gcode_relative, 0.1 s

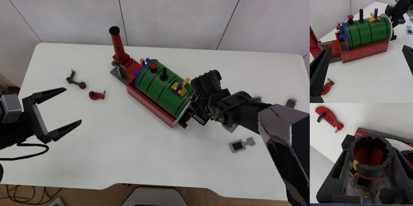R 409 -142 88, 40 2 -92, -75 58 -31, 54. L 320 230 276, 55 -82 -14, -83 -56 -1, 97. Camera 146 11 729, 39 1 -92, 4 -100 0

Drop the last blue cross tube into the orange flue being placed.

T1 G91 G1 X0.6 Y0.0 Z1.1 A0.1 B-0.2 C-0.3 S12.5
T2 G91 G1 X0.0 Y0.0 Z0.0 A0.0 B0.0 C0.0 S97.2
